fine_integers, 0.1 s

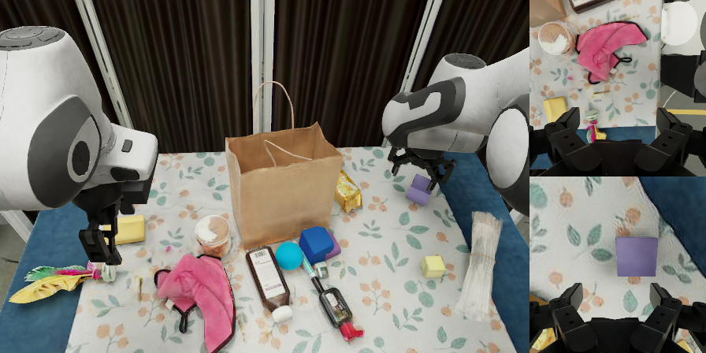R 610 -322 82, 1 0 -100, -56 -83 -1, 75. L 325 253 290, -3 0 -100, -100 -1 3, 85. Camera -9 29 818, 65 0 -76, 0 -100 0
61005,-32249,8177,-29999,9109,-74,7486,32528,25329,28992,22132,-21943,-310,8495

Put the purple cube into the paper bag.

62370,-36168,7152,-30081,8864,-45,7500,32529,25331,28991,22133,-21943,-309,8493
